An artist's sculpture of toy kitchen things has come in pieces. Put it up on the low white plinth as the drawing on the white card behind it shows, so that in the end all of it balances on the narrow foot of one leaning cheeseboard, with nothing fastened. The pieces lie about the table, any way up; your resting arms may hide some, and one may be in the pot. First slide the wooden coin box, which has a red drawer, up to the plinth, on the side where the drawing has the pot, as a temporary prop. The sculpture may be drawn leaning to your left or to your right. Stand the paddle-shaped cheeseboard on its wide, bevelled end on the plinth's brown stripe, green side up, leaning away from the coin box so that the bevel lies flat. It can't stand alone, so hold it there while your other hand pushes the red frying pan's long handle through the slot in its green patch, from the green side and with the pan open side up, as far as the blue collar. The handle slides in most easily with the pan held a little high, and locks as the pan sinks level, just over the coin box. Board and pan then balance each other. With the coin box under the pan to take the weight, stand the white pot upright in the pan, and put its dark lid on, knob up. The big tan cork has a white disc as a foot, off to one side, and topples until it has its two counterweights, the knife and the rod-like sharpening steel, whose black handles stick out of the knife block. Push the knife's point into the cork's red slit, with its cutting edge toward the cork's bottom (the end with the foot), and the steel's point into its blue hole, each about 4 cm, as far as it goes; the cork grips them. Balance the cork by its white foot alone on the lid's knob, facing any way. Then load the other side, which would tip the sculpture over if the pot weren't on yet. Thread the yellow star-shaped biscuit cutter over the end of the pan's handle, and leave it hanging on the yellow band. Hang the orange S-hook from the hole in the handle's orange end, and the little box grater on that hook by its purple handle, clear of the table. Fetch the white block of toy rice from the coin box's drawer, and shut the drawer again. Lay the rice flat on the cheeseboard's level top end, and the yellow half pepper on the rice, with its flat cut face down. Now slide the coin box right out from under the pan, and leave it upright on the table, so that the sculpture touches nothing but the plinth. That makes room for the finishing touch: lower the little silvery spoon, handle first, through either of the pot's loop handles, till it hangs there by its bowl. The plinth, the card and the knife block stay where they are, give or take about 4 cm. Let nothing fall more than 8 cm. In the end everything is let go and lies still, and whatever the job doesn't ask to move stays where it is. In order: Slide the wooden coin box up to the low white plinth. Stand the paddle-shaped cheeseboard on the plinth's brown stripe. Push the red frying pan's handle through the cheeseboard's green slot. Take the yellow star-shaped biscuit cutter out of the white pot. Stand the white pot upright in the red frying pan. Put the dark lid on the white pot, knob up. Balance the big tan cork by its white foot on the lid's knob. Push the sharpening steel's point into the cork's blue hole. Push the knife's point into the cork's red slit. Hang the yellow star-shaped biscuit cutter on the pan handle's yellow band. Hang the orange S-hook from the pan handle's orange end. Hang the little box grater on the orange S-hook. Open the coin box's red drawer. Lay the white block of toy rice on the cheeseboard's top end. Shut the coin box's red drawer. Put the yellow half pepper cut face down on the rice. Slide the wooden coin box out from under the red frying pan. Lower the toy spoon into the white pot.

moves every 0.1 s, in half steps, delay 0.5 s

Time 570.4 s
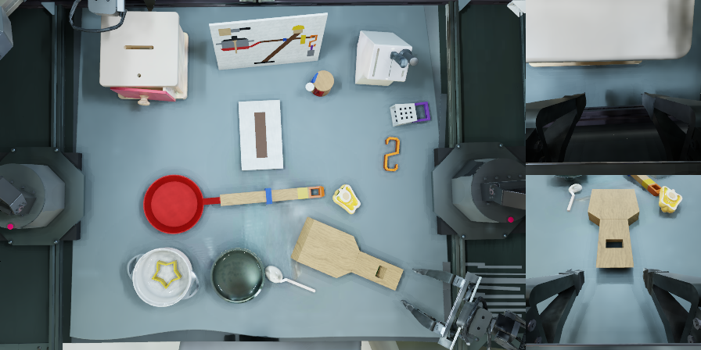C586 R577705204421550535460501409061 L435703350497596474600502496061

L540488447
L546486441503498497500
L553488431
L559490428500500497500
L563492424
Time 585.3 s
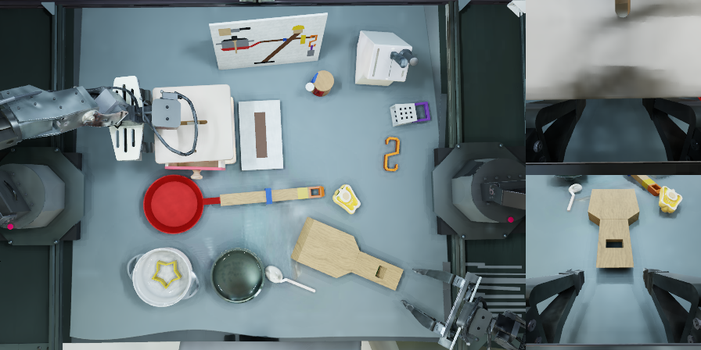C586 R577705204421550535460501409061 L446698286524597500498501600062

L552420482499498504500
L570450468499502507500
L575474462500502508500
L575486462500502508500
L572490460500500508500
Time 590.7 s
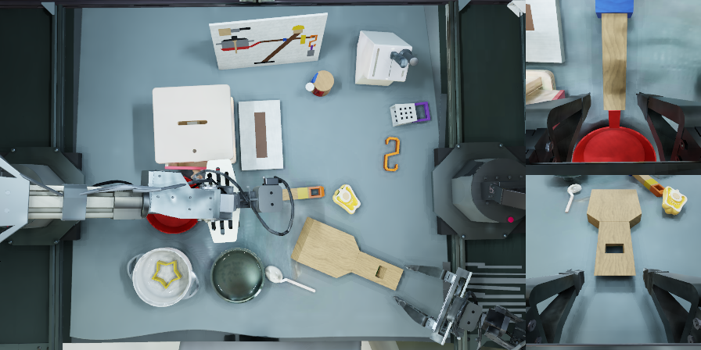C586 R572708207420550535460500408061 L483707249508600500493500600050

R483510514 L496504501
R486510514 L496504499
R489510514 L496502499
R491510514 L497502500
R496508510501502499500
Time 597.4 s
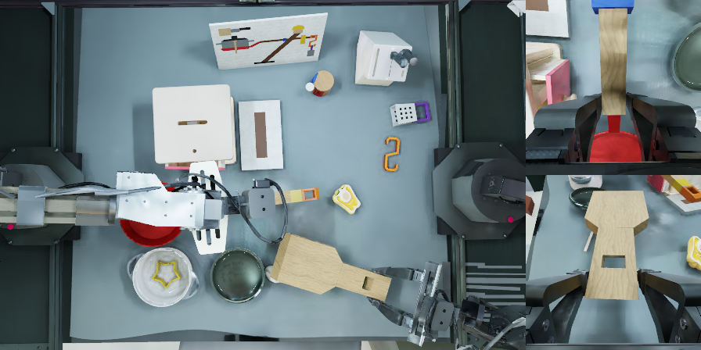C586 R549692208412544517483503402049 L475680244502600495488505599023

R457432517522474523490 L488454559483500500490
R469442517521478521490 L504474578482500498490
R476450515520482517490 L509486581482500498490
R479452515520484517490 L509494581482500496490
R483454517521486516490 L506496581482500496490
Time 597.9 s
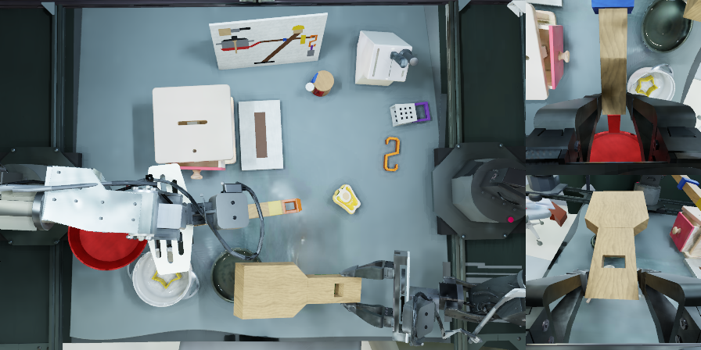C586 R534676210404529499507518402049 L464661243499599485488515598023

R486454517521486516490 L506496583480500494490
R487456518521486516490 L502496585480500491490
R489458520522488517490 L499496585482498487490
R491462520522488517490 L498496581483498489490
R494460523527488519490 L498494572485500487490
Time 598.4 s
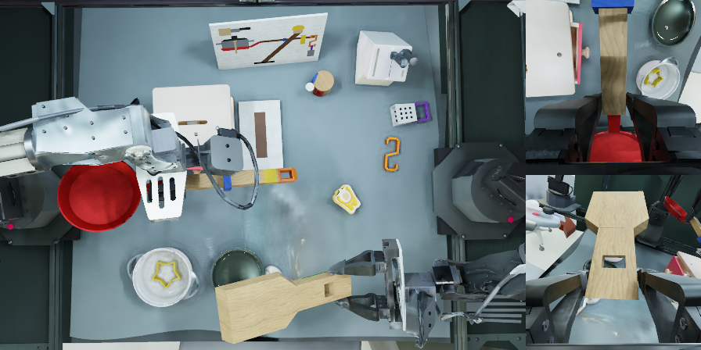C586 R529666214402519490516535408049 L464660260499596472489527596023

R496456527531488520490 L495492566486500486490
R498458530537490520490 L498492544490500490490
R503460528539490520490 L501490524494500494490
R504464527538490519490 L507490507
R507468527538492519490 L508488503
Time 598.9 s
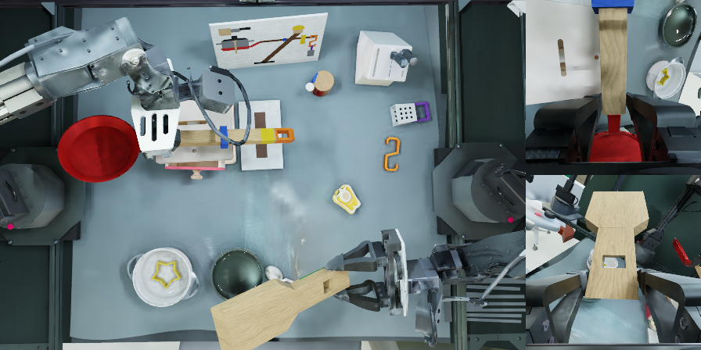C586 R528659218402510483520552417049 L463661276504592462490539592023

R508472528538494519490 L507488501
R511478528539496517490 L507490501
R511480528541496516490 L507488501
R511484528539498514490 L507490501
R511488528540500512490 L507490501
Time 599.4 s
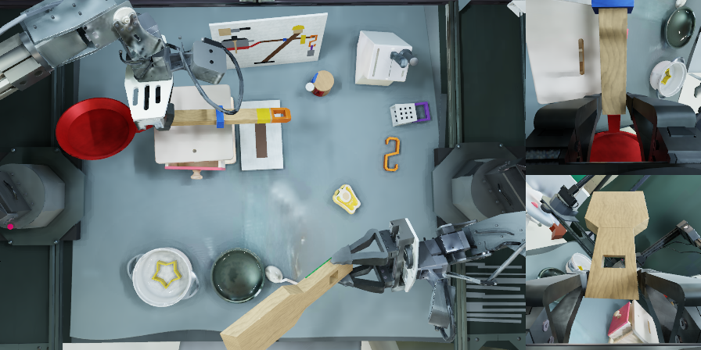C586 R528652224403502477517577438049 L461662282506591458490542590023

R513490527540500512490 L507490501
R513494527540500512490 L507490501
R514496528541502510490 L507490501
R512500530541502510490 L507490501
R513502527541502507490 L507490501
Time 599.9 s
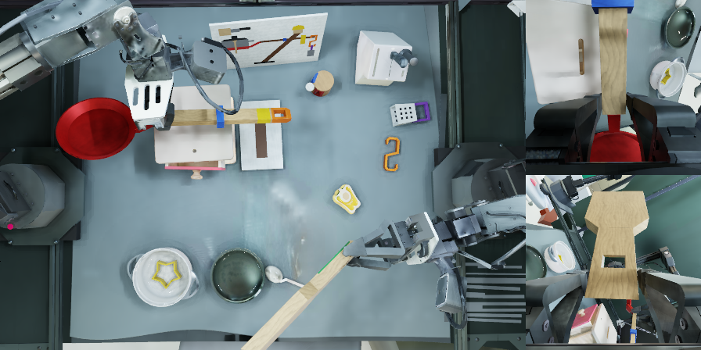C586 R531648229404499473508594467049 L461662282506591458490542590023

R512504530541504507490 L507490501
R514506528541504507490 L504492501
R514508528542506506490 L503494500
R512512530541506505490
R511514531540506503490
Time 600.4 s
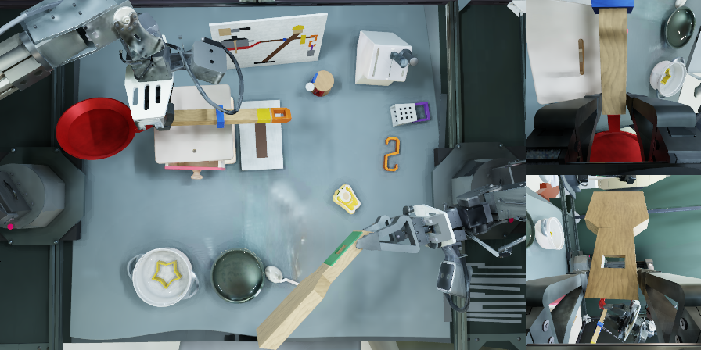C586 R536648235404500472499600503049 L462661282507590458491543590023

R511516531541508502490
R511514531541508502490
R512518530540508500490
R510516533537508500490
R507514530533508499490
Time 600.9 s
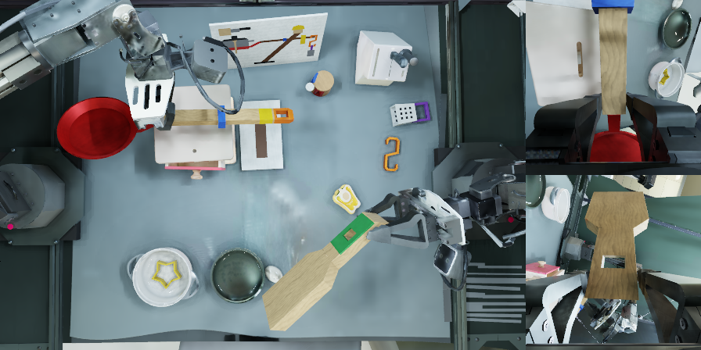C586 R539649240403503475494594534049 L462660282507590458492543590023

R505512525527508499490
R501508516513504499490
R497506514510504499490
R493504518513504499490
R493504521514504497490
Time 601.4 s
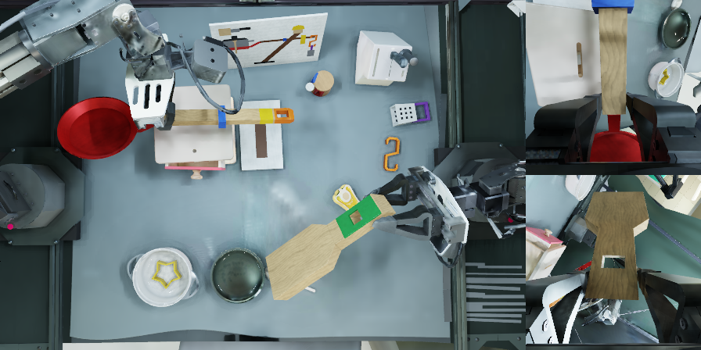C586 R543653246402509482495577564049 L462660281508590458492543590023

R491504523514506497490
R489502520511506497490
R489496511506502500490
R491494508
R491490508
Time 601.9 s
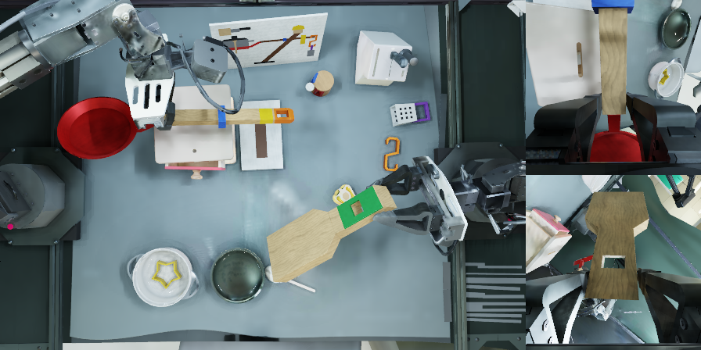C586 R543655249402512485497567574049 L462660282508590458492543590023

R491492506
R491492506
R493492504
R491494506
R493492504
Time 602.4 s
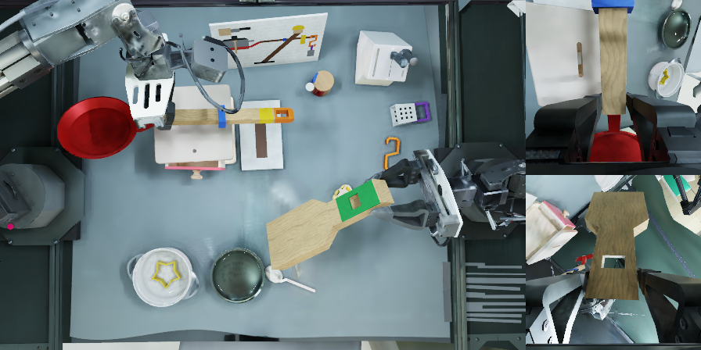C586 R543655250402513486498563578049 L462660282508590458492543590023

R493492504
R491492506
R491492506
R491492506
R491492506
R480494522511504497490
R467496538527506496490
R459496555537506495490
R457498559537506495490
R457502565538504493490
R458506566538502493490
R461508575538500490490
R465514579537498489490
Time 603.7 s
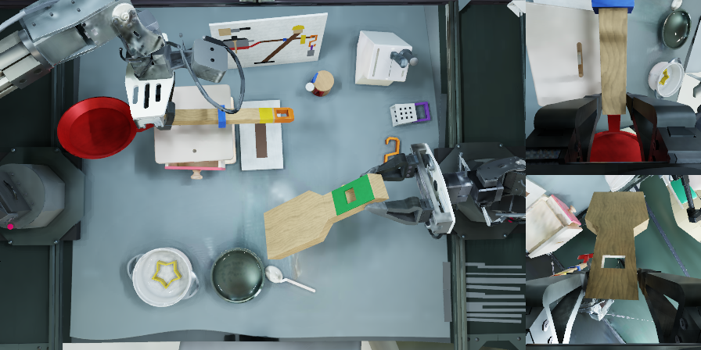C586 R539657256402519491501549587049 L462660282508590458492543590023

R471516576534498489490
R477514568528498492490
R483510556523498495490
R486504542516498496490
R488502537514498497490
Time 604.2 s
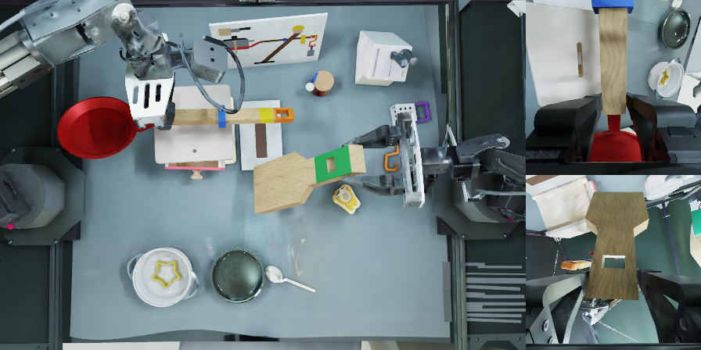C586 R533661268404528496503523597049 L462660282508590458492543590023

R488500534511498497490
R490498532510500499490
R491498531508502500490
R491496528507500501490
R491496528506500500490
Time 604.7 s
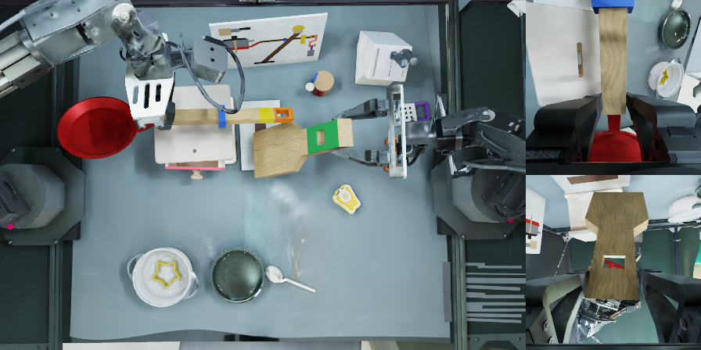C586 R531666278407536499501505600049 L462660282508590458492543590023

R491492523
R493494521506502500490
R491492520507502501490
R491490520
R493490518
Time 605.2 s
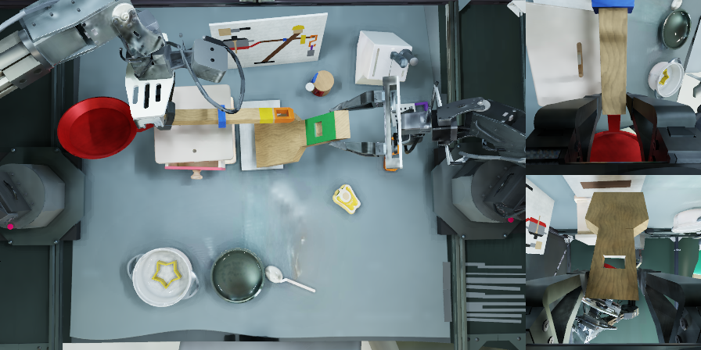C586 R530668282408538499499500600049 L462660282508590458492543590023

R493490516
R493488516
R493488516
R493488513
R493488516
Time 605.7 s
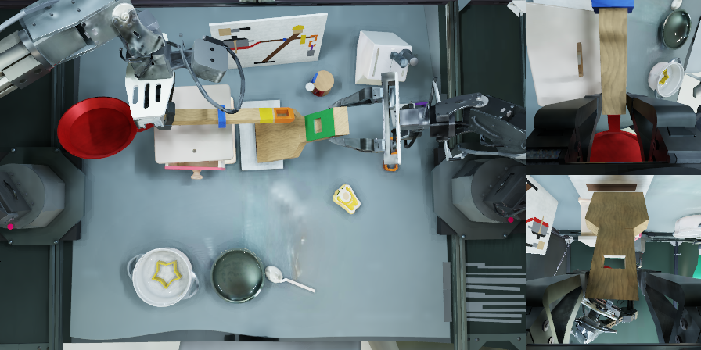C586 R530669283408540500499498600049 L462660282508590458492543590023

R493488513
R493488516
R493488516
R493488513
R491488514
R493488516
R493488513
R493488513
R493488516
R493488513
R493488513
R493488513
R493488513
R493488513
R493488513
R494490511
R497494508
R499496504
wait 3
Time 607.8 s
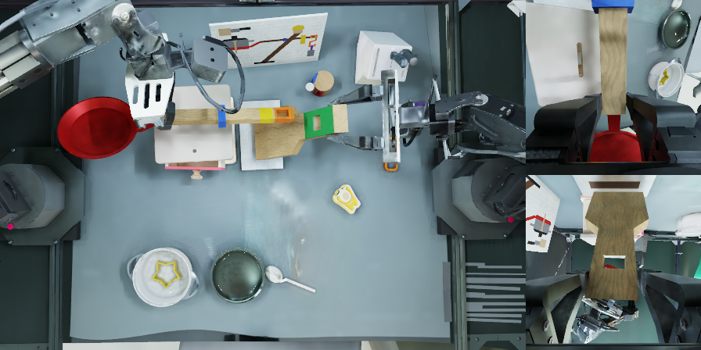C586 R530668284408538501500497600049 L462660282508590458492543590023

R497502500
R496506499501498499490
R497518500501500496490
R499526499500500494490
R499524496 L506504497
R499524493 L513508493
R501520493 L523514495
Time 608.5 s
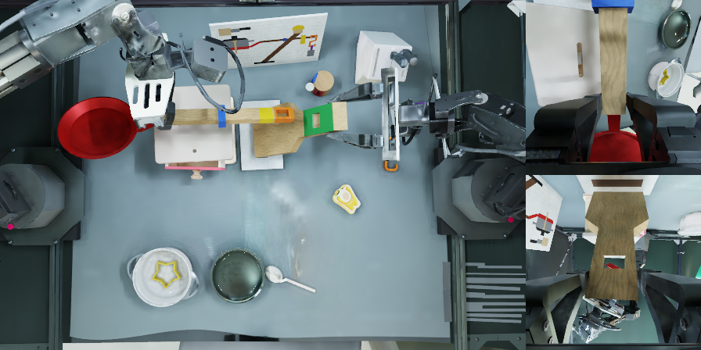C586 R529668285408539502500497600049 L462660282508590458492543590023

R506518494 L528516492501502499490
R507516493 L524512493
R506510494 L521510493
R503506497499502499490 L521510496
R501504496 L521510496
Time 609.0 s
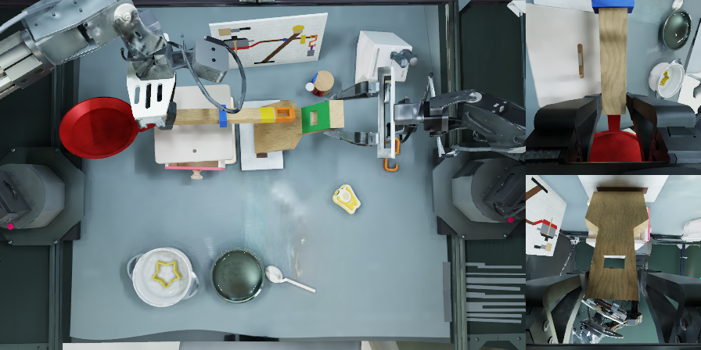C586 R529671286408540503501496600049 L464662281508590458492543590023

R500502497500500500490 L518508496
R501502493 L517506494
R501502493 L517506494
R500502492 L514504494503500500490
R500502492 L508502500
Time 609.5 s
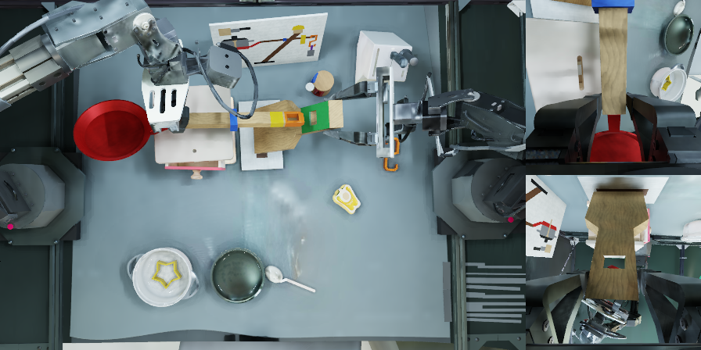C586 R529672287409540503502496600049 L468664281508590458493543590023

R500502492 L504500504
R500502492 L503500506
R501502493
R501502493
R500504492
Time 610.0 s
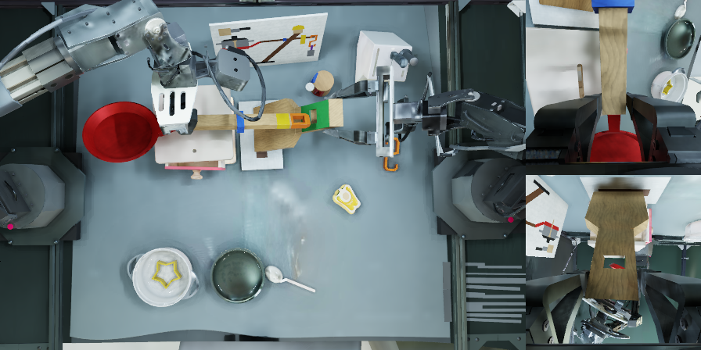C586 R529672287408540504502495600049 L470666280507591459493542591023

R500502492
R501502493
R501502493
R501504493
R500504492
R500502492
R501504493
R500502492
R501502493
R501502493
R500504492
R500504492
R501502493
R501504493
R501504493
R500504492
R501504490
R500504492
R500504492
R501504493
R501504493
R501502493
R500504492
R503506494
R503510497499498499490
R503510497
R504508499
R503504494
R501500490
R501502490
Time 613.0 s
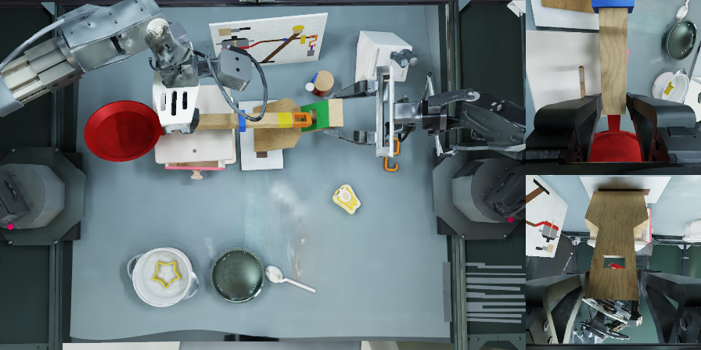C586 R529672287408540503502496600049 L470666281508591459493541591023

R503502492
R501502490
R503502492
R501502490
R503504492
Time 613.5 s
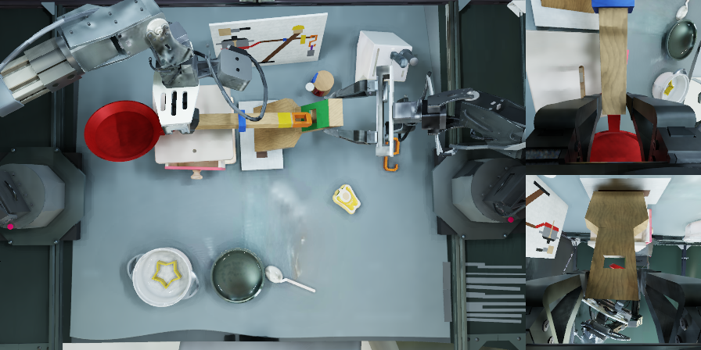C586 R529672287408540504502496600049 L470666281508591459493541591023

R501502490
R501502490
R501502490
R501504490
R500502492
R501502490
R501502490
R501502490
R501502490
R501504490
R501502490
R501502490
R501504490
R501502490
R501504490
R501502490
R501502490
R501504490
R501504490
R501504490
R501502490
R499496499500498500490
R494488506501500501490
R497490500
R503498492500498500490
R504500490
R506506492
R507512493496500499490
R506514492496498499490
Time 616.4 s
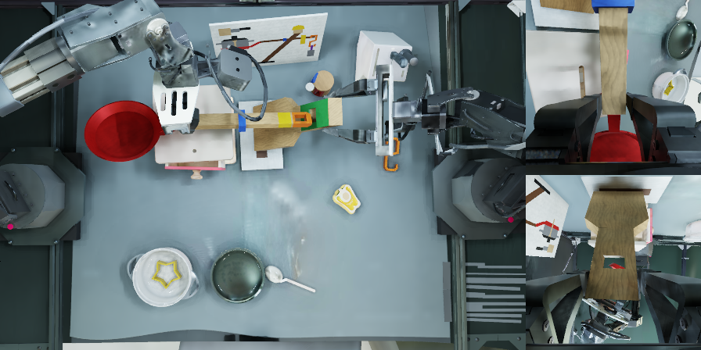C586 R528671288408540504502495600049 L470666281508591459493541591023

R504514487
R506514489
R506512489
R506508489
R506504489500498500490
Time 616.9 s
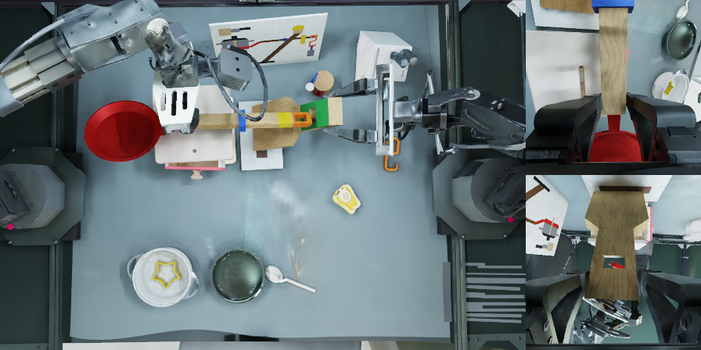C586 R528671288408540503501496600049 L470666281508591459493541591023

R506506489
R506506489
R504506490
R506506489
R506506489
R506506489
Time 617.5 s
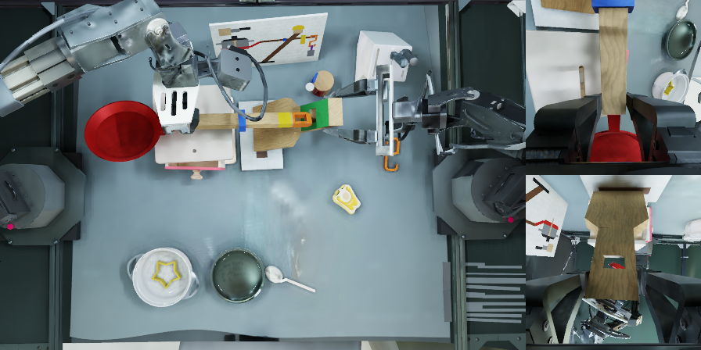C586 R529671287408539503502495600049 L470666281508591459493541591023

R504504490
R504504490
R503504492
R503504492
R503504492
R503504492
R503504492
R503504492
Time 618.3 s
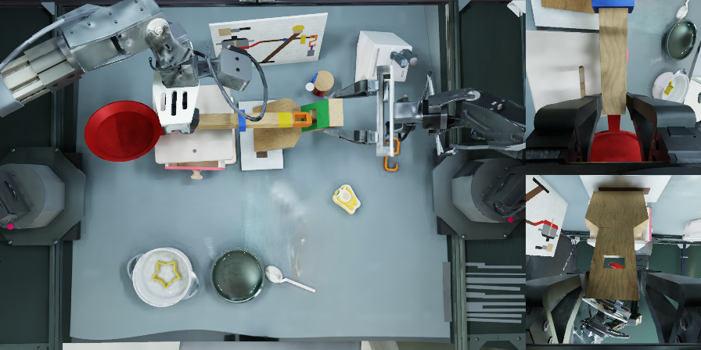C586 R529672287408539503501496600049 L470666281508591459493541591023

R503506492
R503506492
R503506492
R501504493
R501504493
R503506492
R503506492
R503504492
R501504493
R503504494
R501504493
R501506493
R501504493
R503504492
R501504493
R501504493
R503506492
R503504492
R501504493
R501506493
R501504493
R501504493
R501504493
R501504493
R503504492
R501504493
R503508489497498497490
R503512483497496497490
R503514483
R503514483
R503512483
R503510486497496497490
R503510486497496497490
R501508490
R501504496
R501506496
R501508496
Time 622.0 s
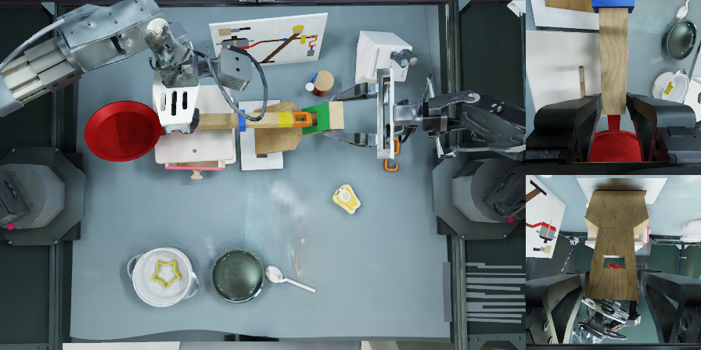C586 R529672286408540502501496600049 L470666281508591459493541591023

R501506496
R500506497
R501506496
R500506497
R500506497
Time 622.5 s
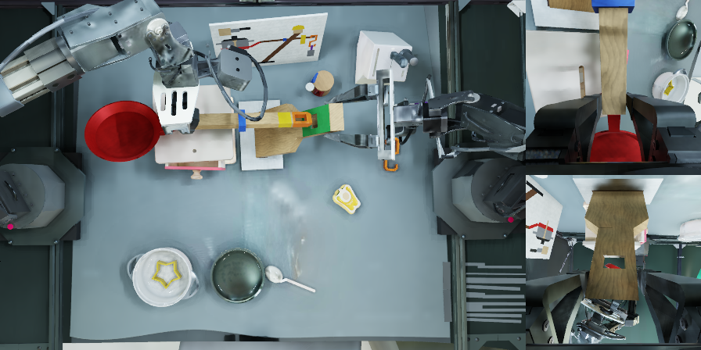C586 R529672285408540501500497600049 L470666281508591459493541591023

R501506496
R500506497
R501506499
R500506497
R500506497
R501506499
R500506497
R500506497
R500506497
R500506497 L503504494
R501508496 L509504492497500500490
R500506497 L511510492
R501506499 L514512489499500501490
R501506499 L510516490
R500506497 L506518492499500501490
R500506497 L501518493
R500504497 L497520494
R501506499 L496520499
R500506497 L496518501500500503490
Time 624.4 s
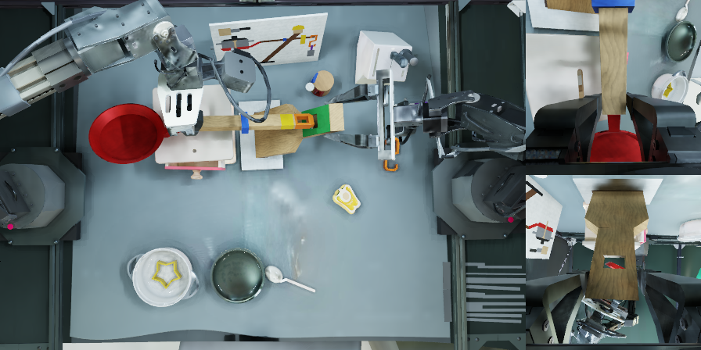C586 R529672285408540501500497600049 L472668280507591458493542590023

R501506499 L497512506
R500504497 L500506508500500500490
R500506497 L500504511
R501506496 L497502514
R500504497 L496502510508500500490
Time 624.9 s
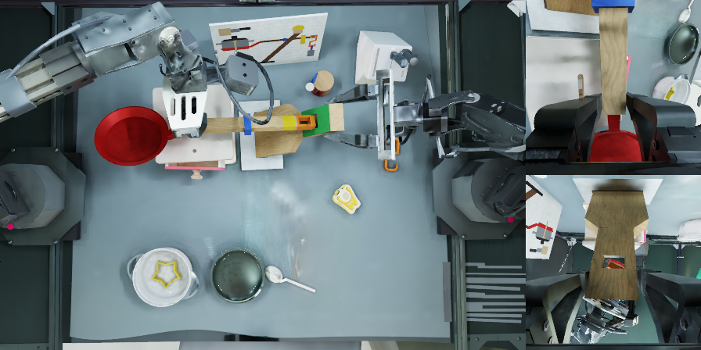C586 R529672285408540501500497600049 L473670280507591458492542590023

R501506496 L496500504517502500490
R501506499 L497500503523504500490
R500504497 L496500501527502502490
R500506497 L497500500528502500490
R500506497 L496500501531502500490
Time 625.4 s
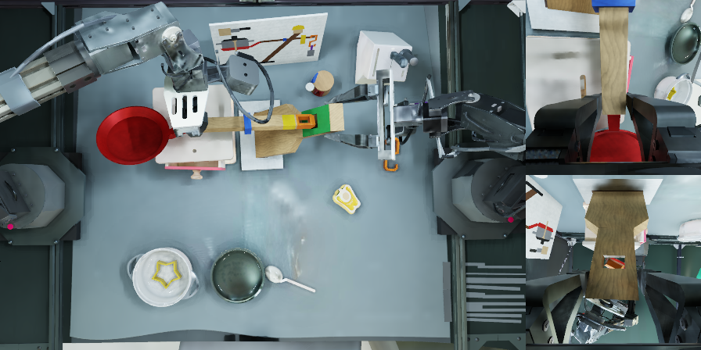C586 R529672285408540501500497600049 L473672281507591459492542590023

R500504497 L493498501531504500490
R500506497 L494498503530504502490
R501504499 L494498503528504500490
R500504497 L496498501528504500490
R500504497 L496498501525504500490
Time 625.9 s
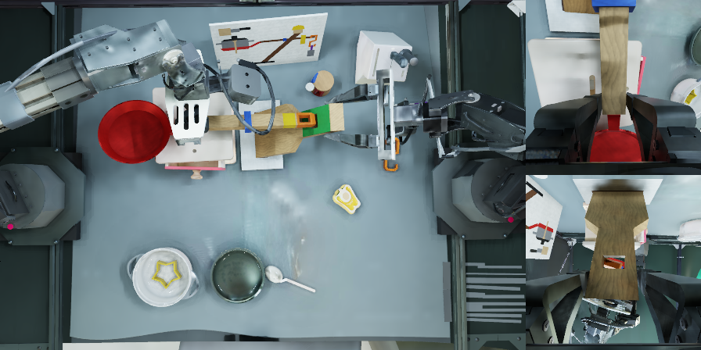C586 R529672285408540501500497600049 L473673282505597476494524597023

R500506497 L497496500521504499490
R500506497 L503498500513502499490
R500504497 L508496500507500499490
R500506497 L507496499
R500506497 L507496499
